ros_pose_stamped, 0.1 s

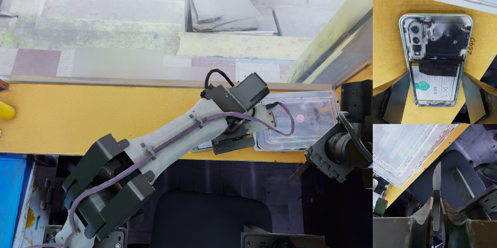R 214 -271 162, 23 -24 -94, -71 -70 1, 10. L 295 -85 17, 5 -25 -97, -98 -21 0, 75. Camera 130 -2 703, 27 1 -96, 3 -100 0
right_pose: {position: {x: 0.2137, y: -0.2711, z: 0.1615}, orientation: {x: 0.909, y: -0.380, z: 0.155, w: 0.070}}
right_gripper: {position: 0.0097}
left_pose: {position: {x: 0.2954, y: -0.0846, z: 0.0166}, orientation: {x: 0.772, y: -0.622, z: 0.100, w: 0.081}}
left_gripper: {position: 0.0751}

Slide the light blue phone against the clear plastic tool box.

right_pose: {position: {x: 0.2138, y: -0.2711, z: 0.1618}, orientation: {x: 0.909, y: -0.380, z: 0.156, w: 0.069}}
right_gripper: {position: 0.0000}
left_pose: {position: {x: 0.3013, y: -0.0972, z: 0.0320}, orientation: {x: 0.707, y: -0.692, z: 0.104, w: 0.107}}
left_gripper: {position: 0.0641}
